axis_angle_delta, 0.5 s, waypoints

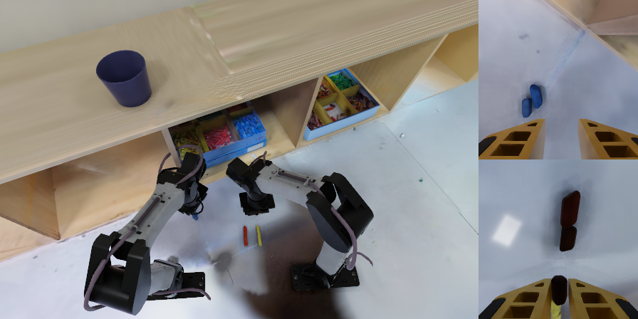R 209 -43 36, -5 -4 -100, 9 -100 3, 10. L 239 160 72, 20 0 -98, 80 -58 16, 22. Camera -99 31 913, 50 -3 -86, -6 -100 0

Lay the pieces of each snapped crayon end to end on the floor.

right position: -0.3 -0.1 -1.4; rotation: -0.47 0.29 -0.83 2.3; gripper: 0.0
left position: -1.0 1.1 -2.3; rotation: 0.39 0.82 0.42 5.0; gripper: 2.3
